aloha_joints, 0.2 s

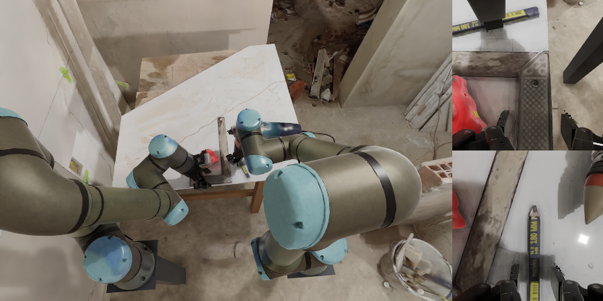R joints 98 -87 137 -144 -89 170, 362 -113 37, 5 2 -100, 32 -95 -1, 36. L joints 37 -84 148 -173 -103 -146, 297 32 37, 1 -39 -92, -100 -2 0, 57. Camera -100 -31 961, 49 -2 -87, -7 -100 -2
[0.645, -1.471, 2.575, -3.021, -1.799, -2.553, 0.65, 1.716, -1.511, 2.391, -2.508, -1.554, 2.971, 0.41]

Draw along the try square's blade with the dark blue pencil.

[0.668, -1.676, 2.536, -2.774, -1.807, -2.531, 0.64, 1.696, -1.642, 2.334, -2.321, -1.553, 2.950, 0.41]
